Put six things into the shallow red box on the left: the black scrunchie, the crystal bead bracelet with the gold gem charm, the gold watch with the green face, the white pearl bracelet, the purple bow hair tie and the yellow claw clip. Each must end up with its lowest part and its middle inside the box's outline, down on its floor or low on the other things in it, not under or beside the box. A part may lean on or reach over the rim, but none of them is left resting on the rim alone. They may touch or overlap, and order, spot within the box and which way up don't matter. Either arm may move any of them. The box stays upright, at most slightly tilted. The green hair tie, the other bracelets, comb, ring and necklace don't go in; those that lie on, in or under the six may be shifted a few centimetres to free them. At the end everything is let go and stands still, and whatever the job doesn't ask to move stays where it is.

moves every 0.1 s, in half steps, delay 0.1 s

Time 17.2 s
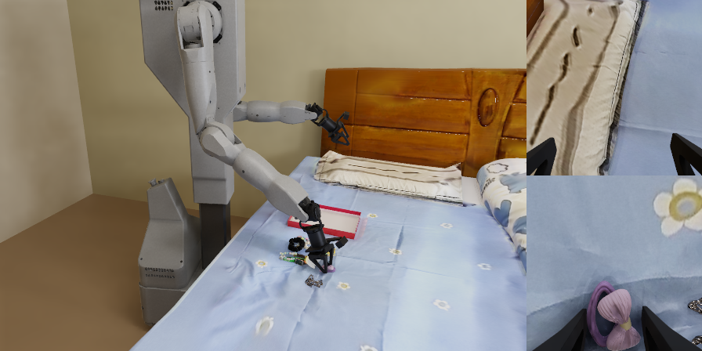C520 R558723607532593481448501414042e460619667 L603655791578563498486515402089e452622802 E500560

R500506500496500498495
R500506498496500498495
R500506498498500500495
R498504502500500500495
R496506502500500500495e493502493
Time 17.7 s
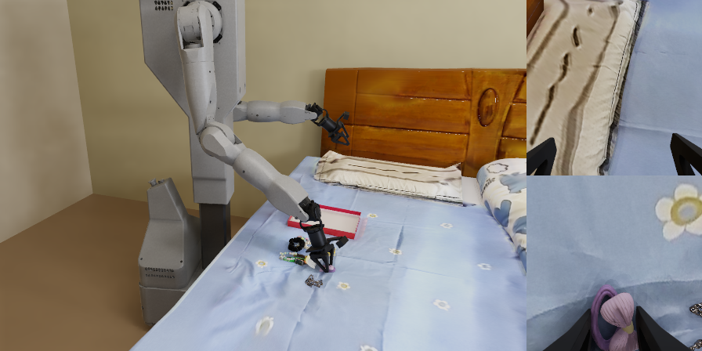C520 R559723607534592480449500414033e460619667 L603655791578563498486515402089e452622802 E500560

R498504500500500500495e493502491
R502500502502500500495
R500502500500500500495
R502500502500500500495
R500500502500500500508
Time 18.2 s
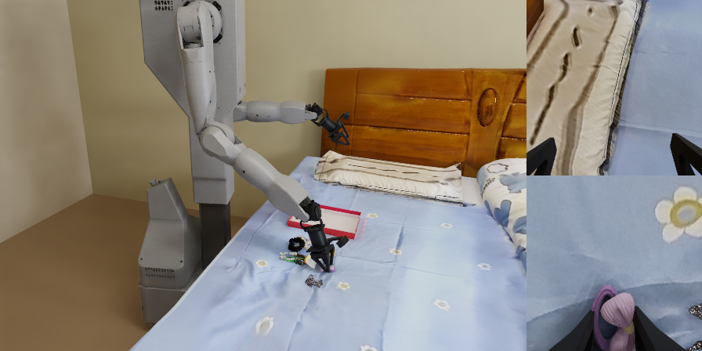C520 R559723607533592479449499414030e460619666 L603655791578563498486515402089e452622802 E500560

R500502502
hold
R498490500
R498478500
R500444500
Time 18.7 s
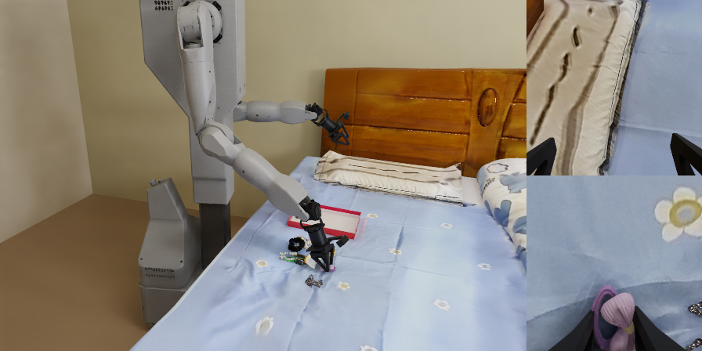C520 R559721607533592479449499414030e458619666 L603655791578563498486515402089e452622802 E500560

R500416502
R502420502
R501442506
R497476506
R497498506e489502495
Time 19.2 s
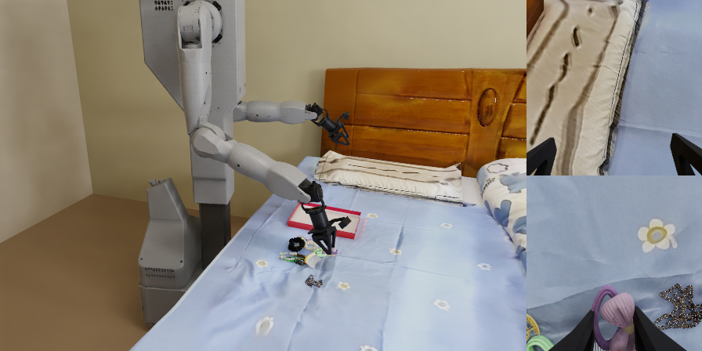C520 R560704606534592478449499414030e451620668 L603655791578563498486515402089e452622802 E500560

R496506504e495502495
R496504500
hold
hold
hold
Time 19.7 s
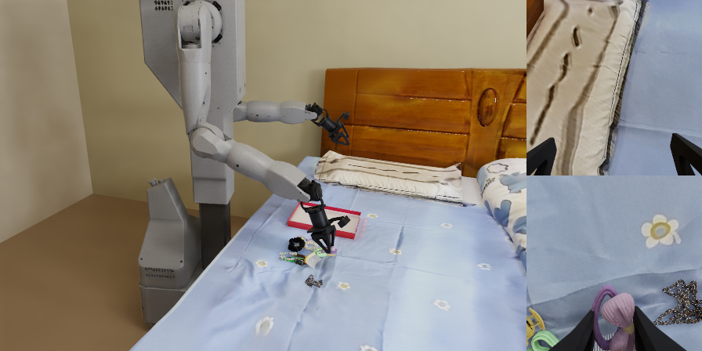C520 R559704607534592479448500414030e450621668 L603655791578563498486515402089e452622802 E500560

hold
R509502523500496500500
R516502546500494500500
R526502580502490500500
R535502611502486500500
R539504624502484500500
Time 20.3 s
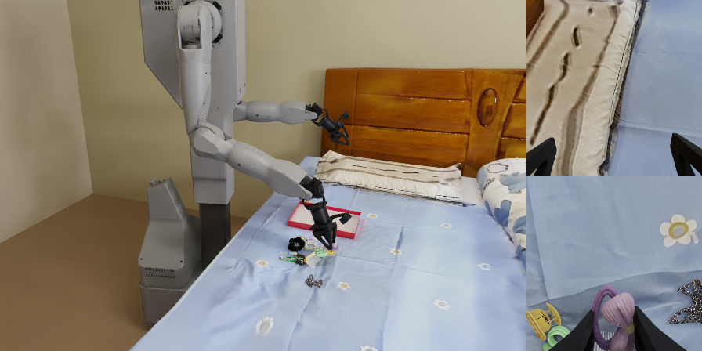C520 R562704616535592480453499412030e450621671 L603655791578563498486515402089e452622802 E500560

R538504620502484500500
R538502614502486500500e506504530
R539498610502486500500e509502525
R541496610502486498500
R544496614502486498500
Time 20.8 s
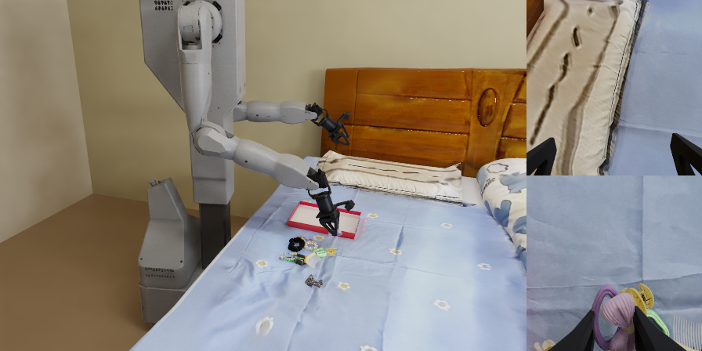C520 R570706646536592486466499406030e451622680 L603655791578563498486515402089e452622802 E500560

R546494613500484498500
R548494617502484500500
R544496614502486500500
R545496611502486498500e532496516
R546494613500486498500e534494512
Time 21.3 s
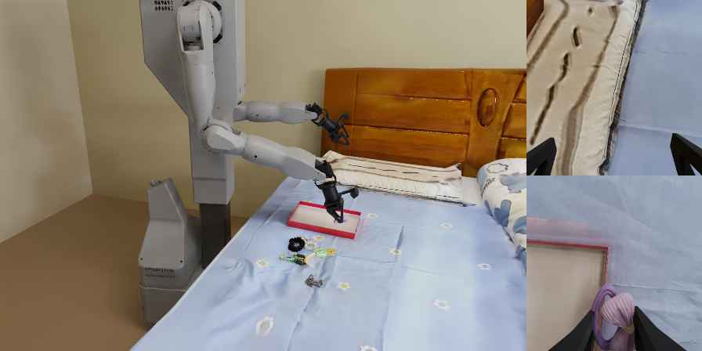C520 R579705673537592491479499402030e457621688 L603655791578563498486515402089e452622802 E500560

R545496611502484500500
R548502597500486498500
R550508603500484498500
R543528588502488498500
R536546570504492498500e568480510
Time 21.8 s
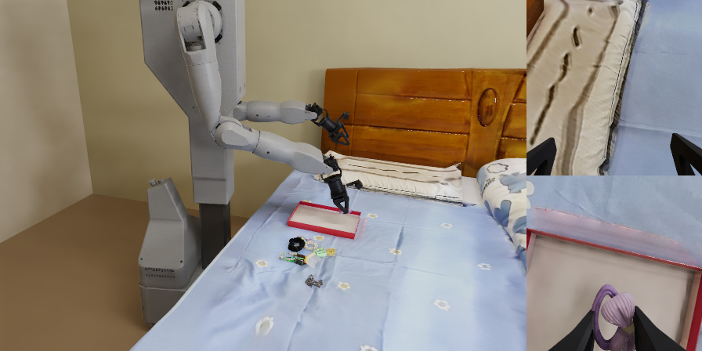C520 R589708699538592496492499400030e467618693 L603655791578563498486515402089e452622802 E500560

R524556531e562480497
R518556498
R516538484
R513524494
R510512503
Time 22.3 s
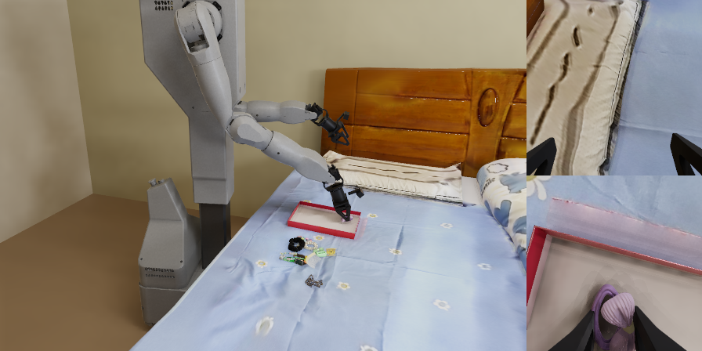C520 R592720705538592498495500400030e479614695 L603655791578563498486515402089e452622802 E500560

R511504505
R509500507500500500515e513498490
R507498507500500500515e511498487
R510496499500500500509
R509498489
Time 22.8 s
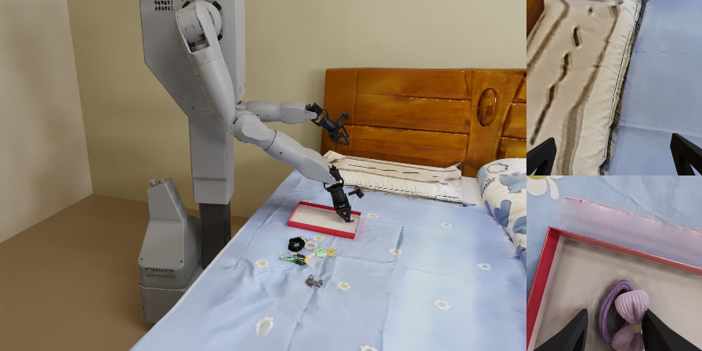C520 R592722709538592499496501400043e481613694 L603655791578563498486515402089e452622802 E500560

R509498489
R504500498
hold
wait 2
R494484501
R486466500
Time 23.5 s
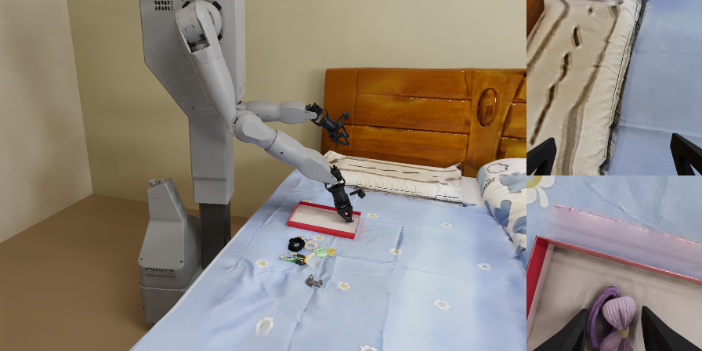C520 R594720706539592497495499400043e481613693 L603655791578563498486515402089e452622802 E500560

R485428496
R473412489
R457432447
R449460411e423526414
R438496382500498500500e431518395
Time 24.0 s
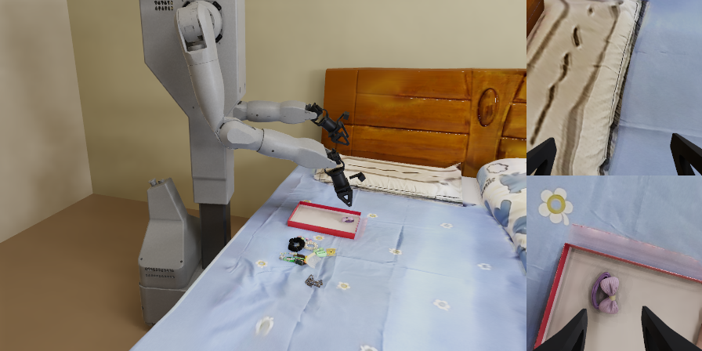C520 R591701702541591499496501400043e467618686 L603655791578563498486515402089e452622802 E500560

R430516365e431512389
R428524367496496502505
R431522377498496502505
R438518382
R440516386500498502500
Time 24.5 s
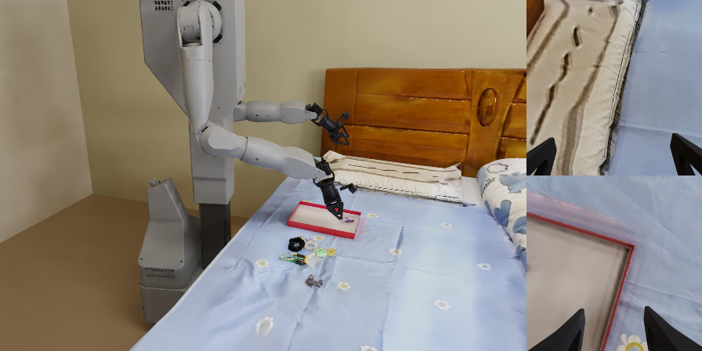C520 R576703673540592499498500400047e452619662 L603655791578563498486515402089e452622802 E500560

R438516384
R438516382498496500500e453474405
R439516388e457470408
R441514388
R451514411498498502500
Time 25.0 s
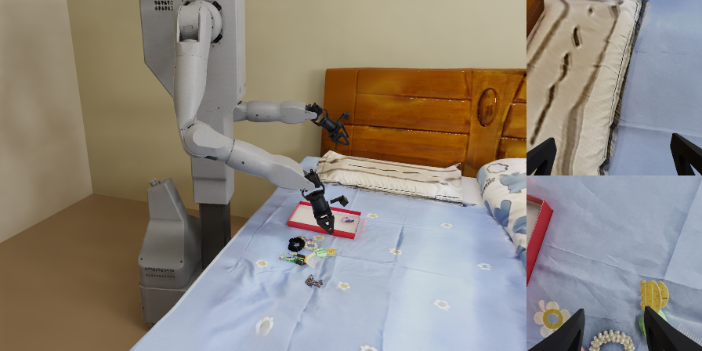C520 R564706646540592500500500400047e442614643 L603655791578563498486515402089e452622802 E500560

R463512440
R481508476
R492504499
R495506509
R495506509
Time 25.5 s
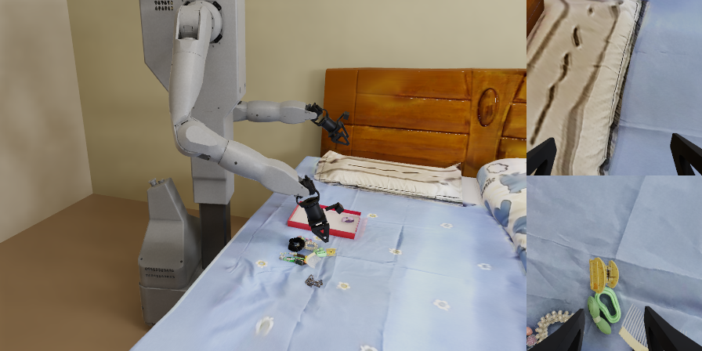C520 R559706634540592498500498400047e438611635 L603655791578563498486515402089e452622802 E500560

R495506509
R495506509
R495506507
R497504506
R498504504
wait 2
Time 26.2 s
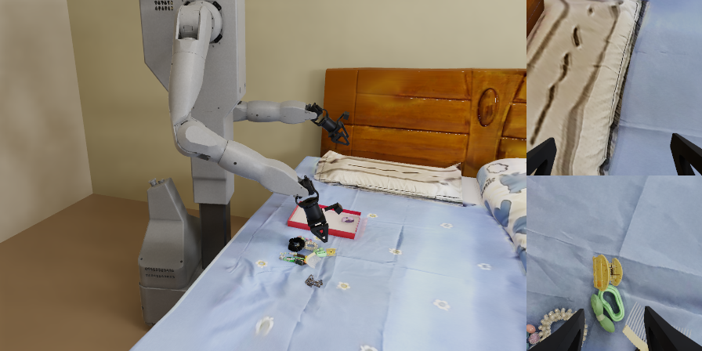C520 R558707635539592499501499400047e438611636 L603655791578563498486515402089e452622802 E500560

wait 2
R514524502502502500500
R529546505502506502500
R531556504
R539542505
R534530498
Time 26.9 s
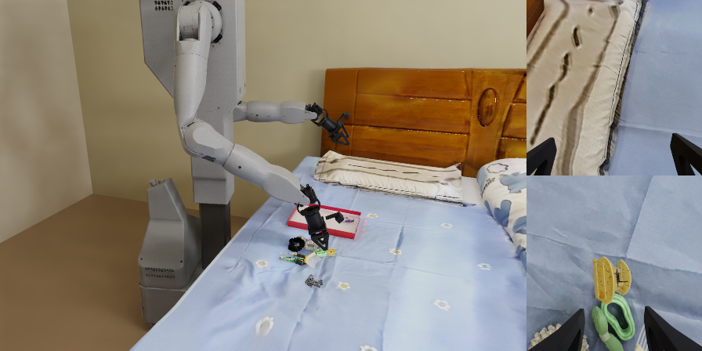C520 R560716636538593500498501400047e444613640 L603655791578563498486515402089e452622802 E500560

R525528491
R517524494
R514518496
R512510499498498498495
R512506497498500498495
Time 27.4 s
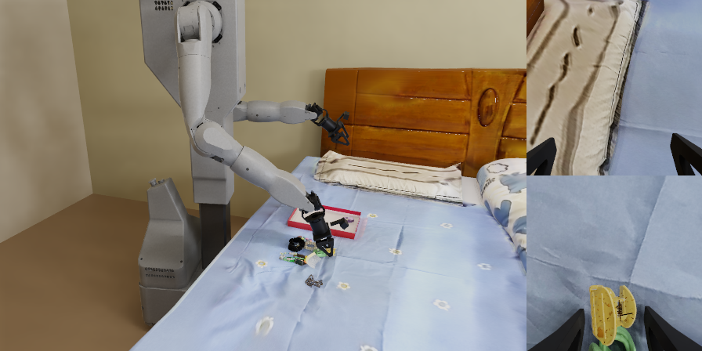C520 R564722636538592500498501400047e451613643 L603655791578563498486515402089e452622802 E500560

R508504497498500500492
R508504497500500500492
R508500497500500500492
R507500495498500500492
R505498495498500498492
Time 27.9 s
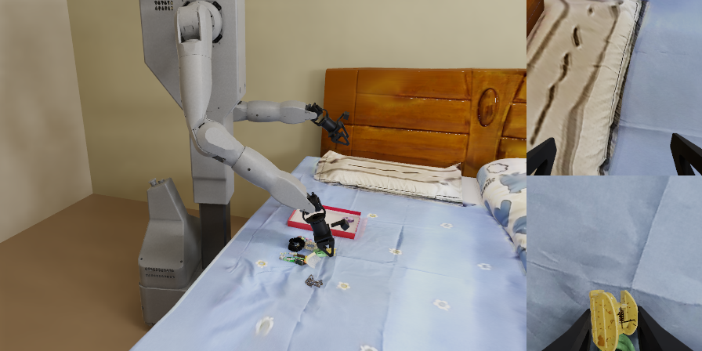C520 R565723636539592500498501400035e453614644 L603655791578563498486515402089e452622802 E500560

R505498495498500498495
R504500496498500500495
R504500496498500500506
R504486498
R504474498
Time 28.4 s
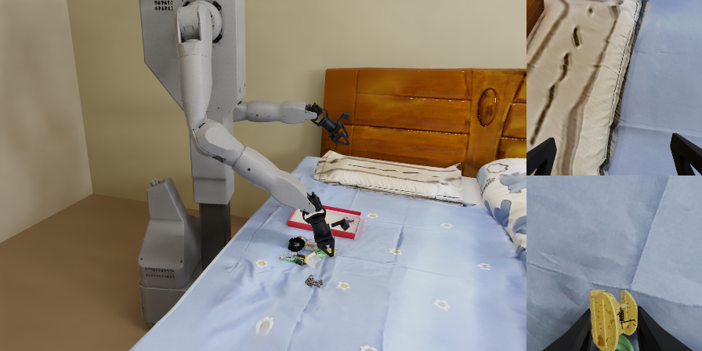C520 R565723636539592500498501400035e452613643 L603655791578563498486515402089e452622802 E500560

R500440500
R497412490
R488424487e458486455
R489446489e471486459
R491476493
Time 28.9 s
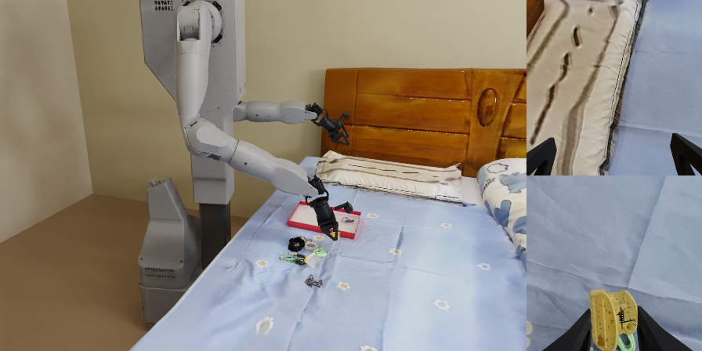C520 R567706637540592500498500400035e447612638 L603655791578563498486515402089e452622802 E500560

R491498493
R494504499
R494506499
R494506499
R494506499
R496504498
R496504498
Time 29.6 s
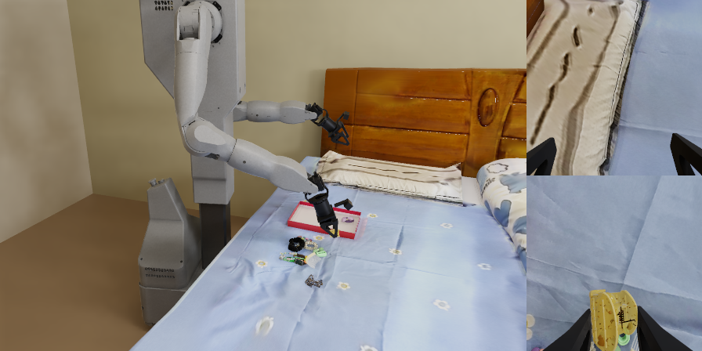C520 R567703636540592499498500400035e445611636 L603655791578563498486515402089e452622802 E500560

hold
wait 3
R494500521
R487500542
R473500580
R466502609
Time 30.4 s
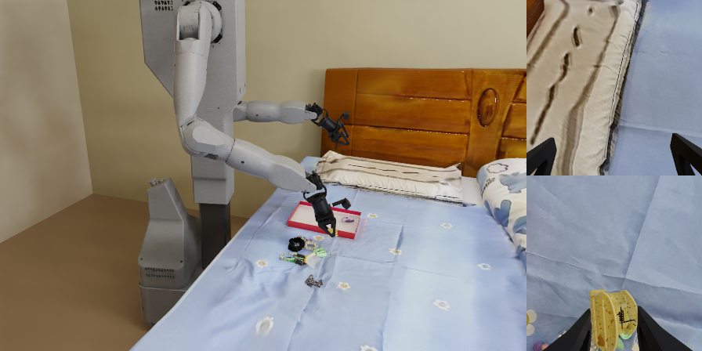C520 R565703639540592497498498400035e443612638 L603655791578563498486515402089e452622802 E500560

R460502625e462520539
R458504624e464518538
R463498615
R466496609
R465496617
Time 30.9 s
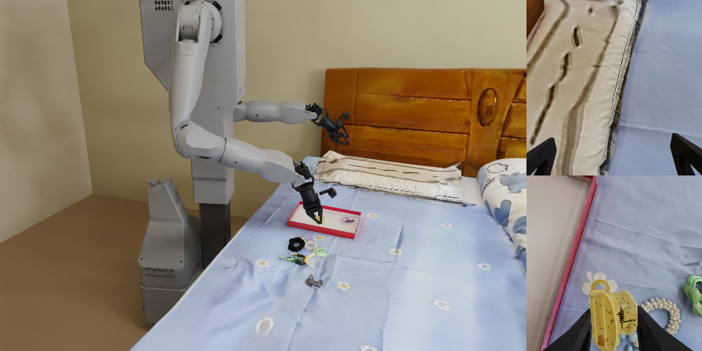C520 R555703666539592498498499400035e434616648 L603655791578563498486515402089e452622802 E500560

R466496619
R464506619e481514546
R465512617e487512544
R482532587
R494550555
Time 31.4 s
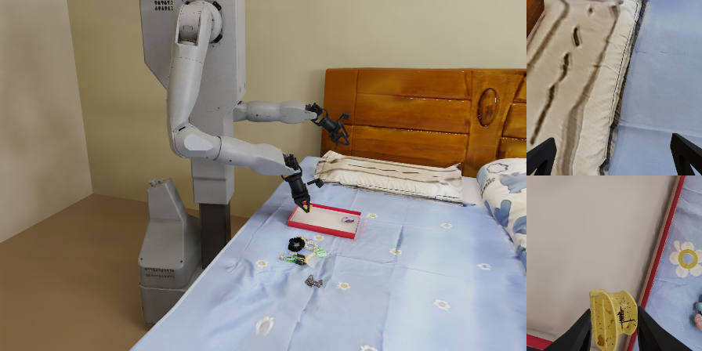C520 R546705695538592500499500400035e429619660 L603655791578563498486515402089e452622802 E500560

R501560526
R513552509
R522534497
R520522496e528502495
R514514500e521502491
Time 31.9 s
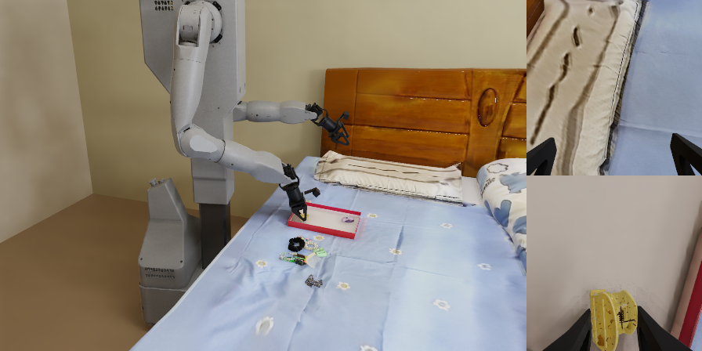C520 R544717699538593499498500400035e432621665 L603655791578563498486515402089e452622802 E500560

R510508501
R509502495500500498515
R507500495500500498515
R508500497500500498510
R508500497
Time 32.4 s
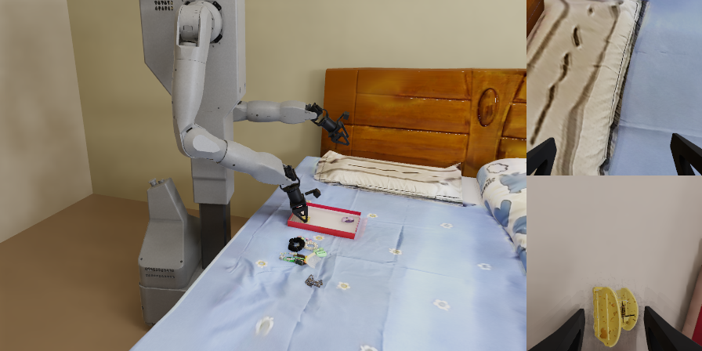C520 R545719701538592500499500400048e434621665 L603655791578563498486515402089e452622802 E500560

R508500497
R506498497
R504500498
hold
hold
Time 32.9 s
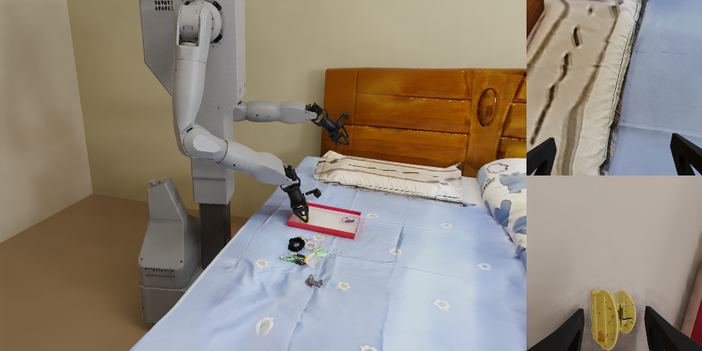C520 R546718700539592500499500400048e434621664 L603655791578563498486515402089e452622802 E500560

hold
R494484501
R488466499
R485428492
R478406484
R473430463498482504500
R475462443495464507500
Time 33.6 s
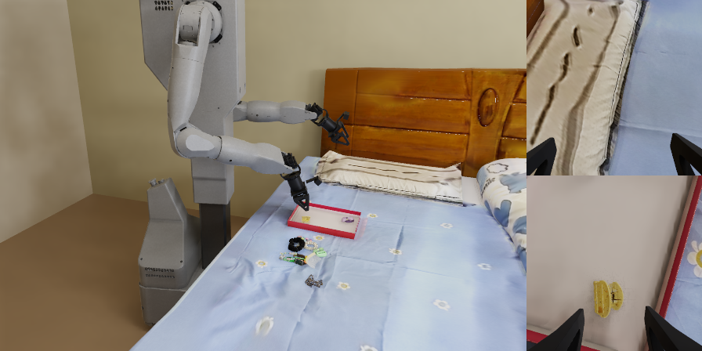C520 R546702699540592501500501400048e429619659 L603655791578563498486515402089e452622802 E500560

R471496409489448511510e542440326
R481504389487438510510e568420305
R487506375489426509510e589398296
R483510359487416512506e599380297
R472518334483406512508e604366303
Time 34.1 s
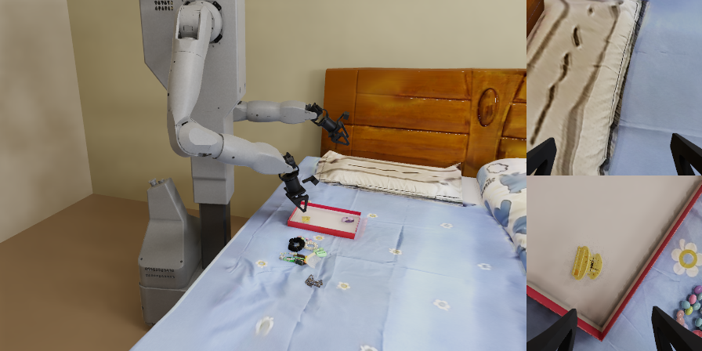C520 R540701690533594511532500405060e434610635 L603655791578563498486515402089e452622802 E500560

R468522314482400514506e605356314
R466524295480396516509e601354333
R464524283478392519506e594360354
R462522281478392519508e585372379
R460520283478394519506e573386401
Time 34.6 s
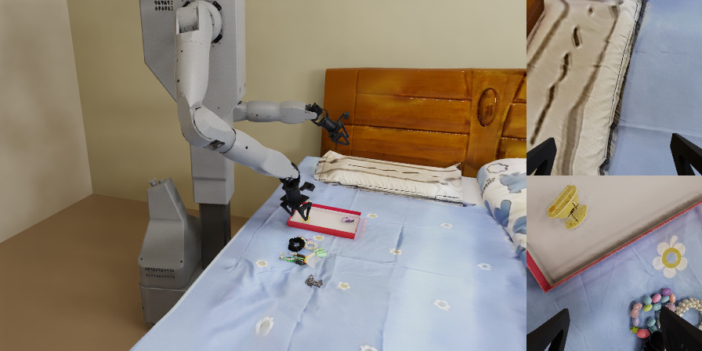C520 R537705674523595520571498430073e447595613 L603655791578563498486515402089e452622802 E500560

R463516303478408519506e557406423
R470512326480422516500e544426443
R487504375485450510500e528452464
R506496429490482503500e514476482
R512494482
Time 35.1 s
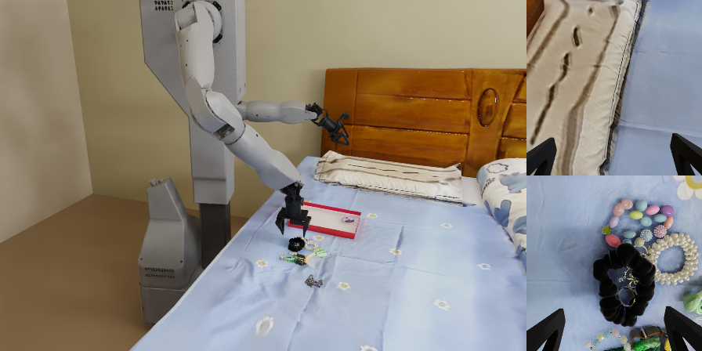C520 R530708644504599516596500473079e456581602 L603655791578563498486515402089e452622802 E500560

R502500514
R498504514
R497506508
R495506507
R497504506
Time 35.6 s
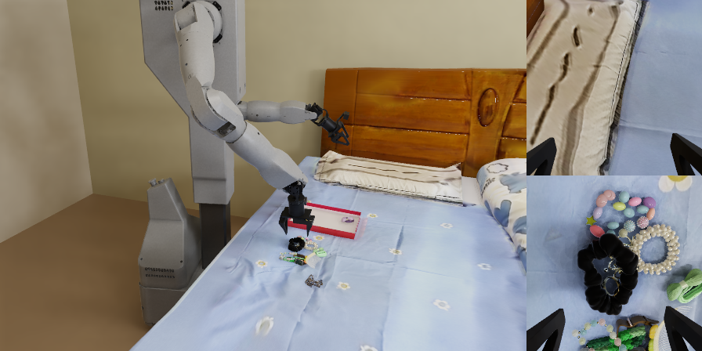C520 R533706643505599516596499473079e456580601 L603655791578563498486515402089e452622802 E500560

R496504502
R498504502
R498504502
hold
hold
hold
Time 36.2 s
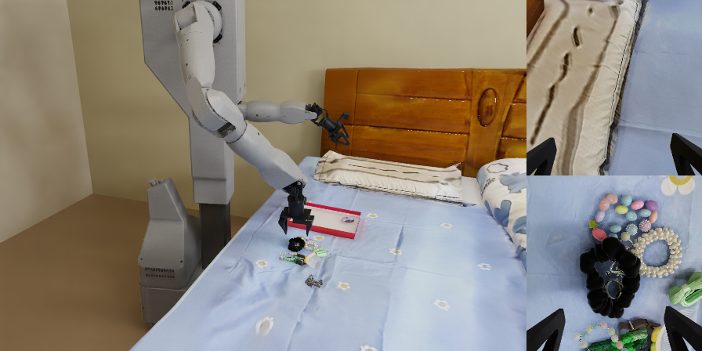C520 R532707644505599516596499473079e456580601 L603655791578563498486515402089e452622802 E500560

hold
R499514494504506500500
R497526488506514497500
R493542493502510498500
R494550501
R505542511
R508534515
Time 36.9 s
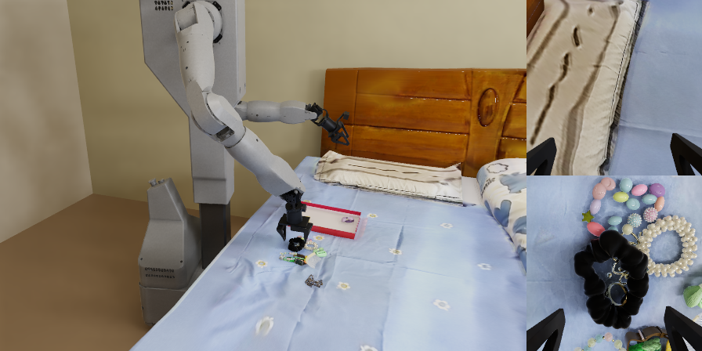C520 R531714643506598518594500467079e456584604 L603655791578563498486515402089e452622802 E500560

R505526507
R502522502
R502516500500500500495
R504512500500500500495
R502508500500500500495
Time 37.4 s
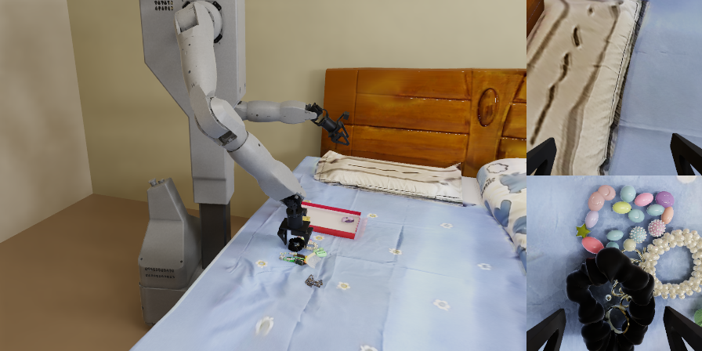C520 R532719645506598519594500467076e458587608 L603655791578563498486515402089e452622802 E500560

R502506500500500498495
R502504500500500498495
R502504498500500500495
R502502498500500500495
R504502500500500498495
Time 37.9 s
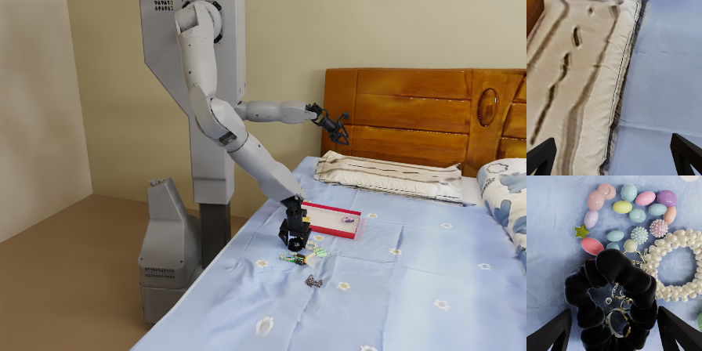C520 R532720645507598519594500467067e458588608 L603655791578563498486515402089e452622802 E500560

R504500500500500500495
R502502498500500500495
R502500500500500500495
R500500500500500500495
R502500500500500500495
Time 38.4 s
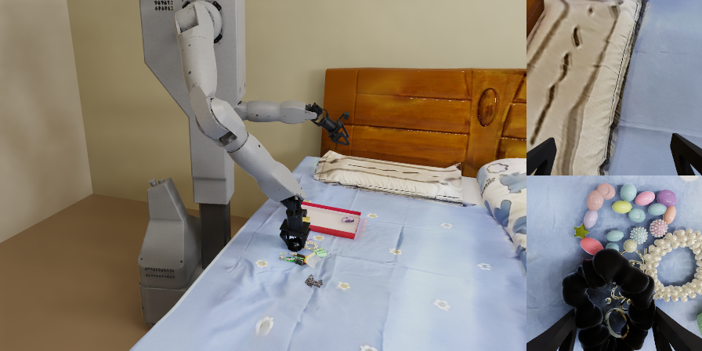C520 R532720645507598519594500467057e458588608 L603655791578563498486515402089e452622802 E500560

R500502498500500500495
R500502498500500500495
R500502500500500500495
R500500500500500500495
R500500500500500500495
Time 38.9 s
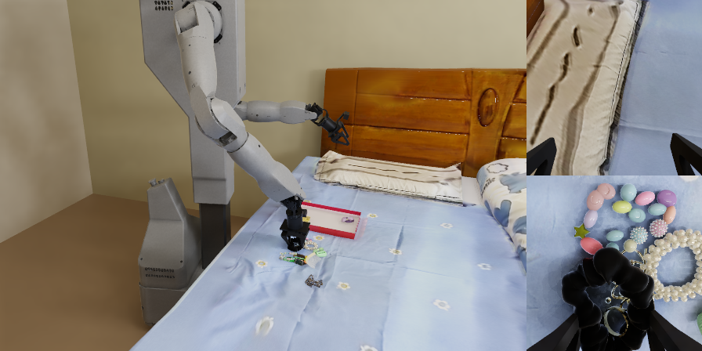C520 R532720645507598519594500467049e458588608 L603655791578563498486515402089e452622802 E500560

R500490498500500500495
R500478498500500500495
R500442498500500500508
R499414492
R501416488
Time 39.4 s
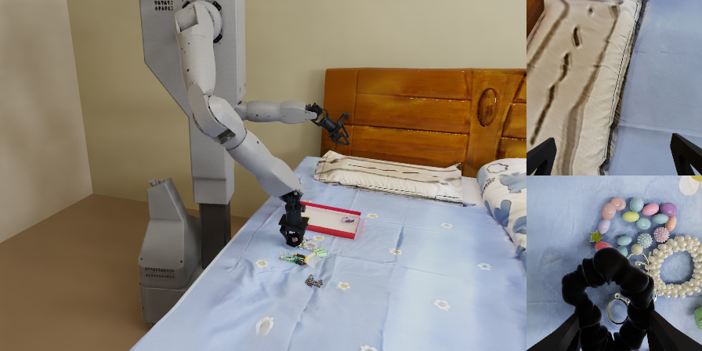C520 R530713647506598519595501468049e456585605 L603655791578563498486515402089e452622802 E500560

R506434485
R503466492
R500490496
hold
hold
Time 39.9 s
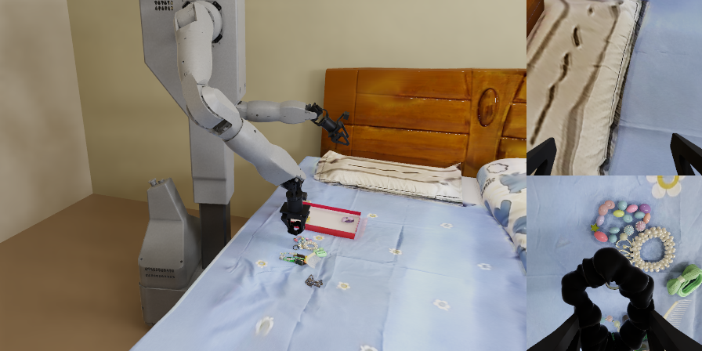C520 R531702645507598518594500467049e454578599 L603655791578563498486515402089e452622802 E500560

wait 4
R507502523
R515502545
R528500587
R538498616
R542498632
R543498630
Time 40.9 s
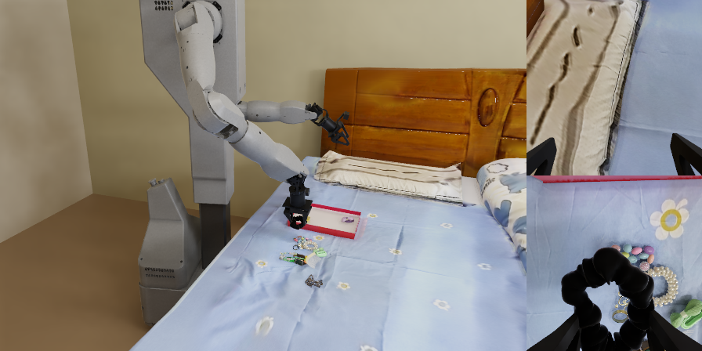C520 R535702660505598518594501466049e458583605 L603655791578563498486515402089e452622802 E500560

R543500626
R543498624
R543498624500498498500
R542500622e539552578
R544502622e540550586
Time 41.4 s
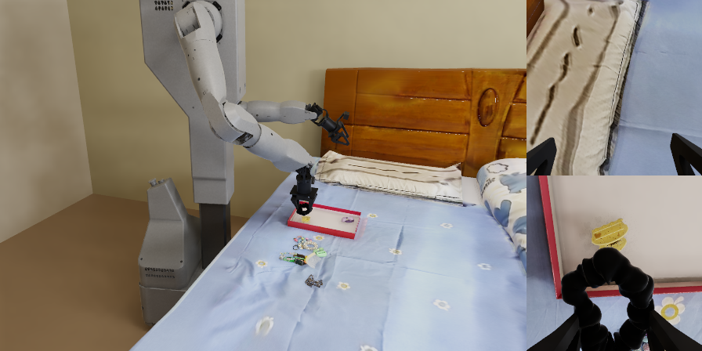C520 R544702690505598518594501467049e469594619 L603655791578563498486515402089e452622802 E500560

R539506626
R529530607
R526548588
R518560550
R513560527
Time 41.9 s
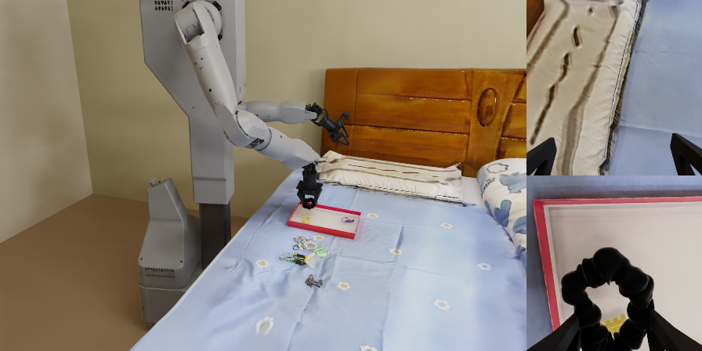C520 R551708715505598519594502467049e477604639 L603655791578563498486515402089e452622802 E500560

R507550505
R504538498
R502522500
R500516502
R498510504500498498515
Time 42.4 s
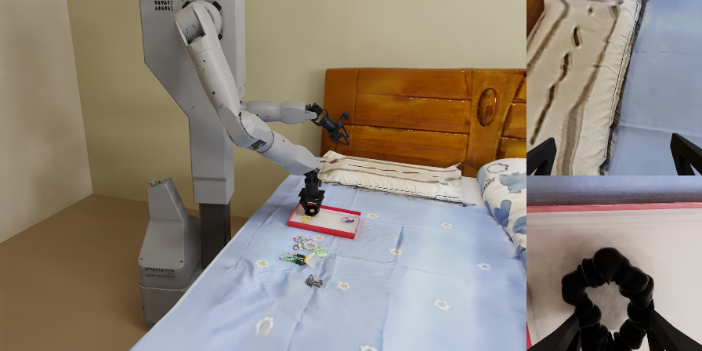C520 R554716715506598518594501466049e479606646 L603655791578563498486515402089e452622802 E500560

R498506504498498498515
R498506502498500500509
R500504502
R502504500
R502504498
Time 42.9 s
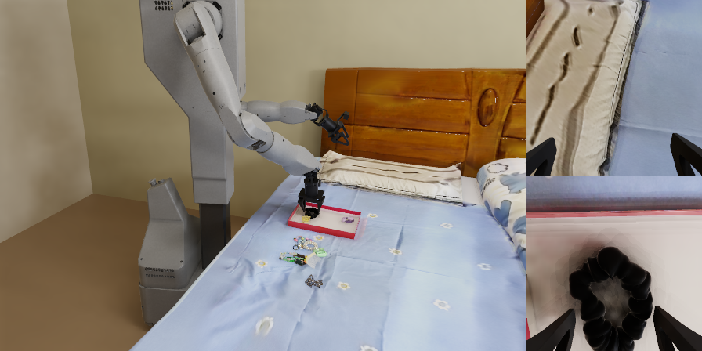C520 R553717716506598518594500467062e479606646 L603655791578563498486515402089e452622802 E500560

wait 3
R498482498
R497464494
R490424487
R485398472
R485422439502522496500
R488458415503542494500
